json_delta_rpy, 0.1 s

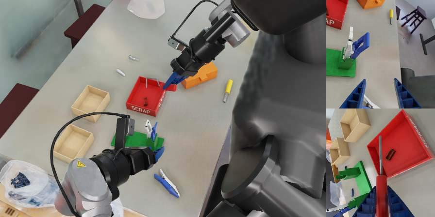R 324 -208 105, 51 48 -72, -30 -68 -67, 16. L 264 38 135, -28 -79 -54, -85 -6 52, 42. Camera 85 414 937, 22 -53 -82, -92 -38 0

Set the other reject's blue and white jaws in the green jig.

{"right": {"grip": 0.00}, "left": {"position": {"x": -4.6, "y": 4.8, "z": 0.1}, "rotation": {"roll": 3.4, "pitch": 2.3, "yaw": 0.0}, "grip": 0.43}}
